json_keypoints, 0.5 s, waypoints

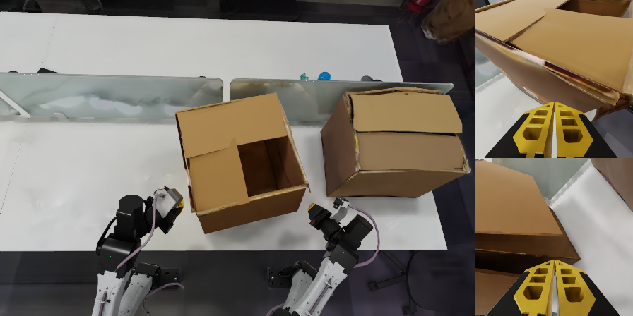R 232 -303 206, 80 31 -52, -16 -72 -68, 0. L 221 143 313, 58 -62 -53, -71 -70 3, 0. Camera 21 10 1183, 37 -5 -93, -1 -100 5
{"right": {"points": [135.8, -340.2, 267.5, 233.5, -296.3, 212.4, 230.2, -310.7, 198.8]}, "left": {"points": [151.3, 216.5, 376.7, 214.3, 135.5, 313.7, 228.6, 149.5, 313.1]}}

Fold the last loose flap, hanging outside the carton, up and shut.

{"right": {"points": [138.8, -336.9, 241.6, 239.0, -288.3, 195.8, 236.4, -301.2, 180.7]}, "left": {"points": [149.1, 219.3, 340.6, 210.6, 138.5, 275.8, 225.0, 152.3, 275.3]}}
